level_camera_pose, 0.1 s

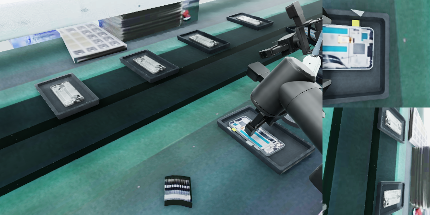R 389 419 915, -61 55 56, 68 0 74, 107. L 297 524 597, -16 95 27, 85 -1 53, 82. Camera 560, 0 60 80, 100 0 0
R597605479439555556568500574107 L574631399484595527585499553082

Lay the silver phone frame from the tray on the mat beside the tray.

L574633399484595527585499553082
